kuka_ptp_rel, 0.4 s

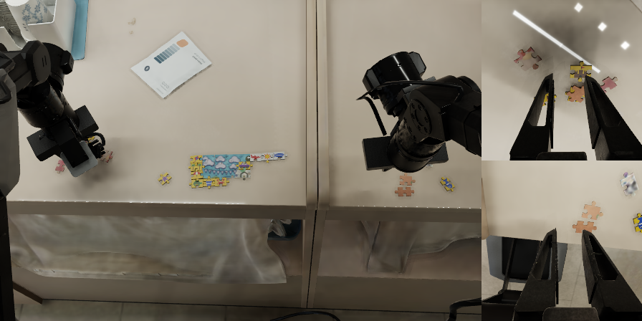R joints 26 138 -97 42 -3 16, 404 -148 72, 20 3 -98, 14 -99 0, 18. L joints 5 153 -112 57 -3 148, 428 367 30, -5 -4 -100, -59 80 0, 23. Camera 18 -7 862, 44 11 -89, 7 -99 -8

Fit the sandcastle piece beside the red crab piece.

R: GRIP(17.9)
L: PTP_REL {A1 0.21, A2 0.50, A3 -0.55, A4 0.05, A5 0.03, A6 0.23}
L: GRIP(22.4)
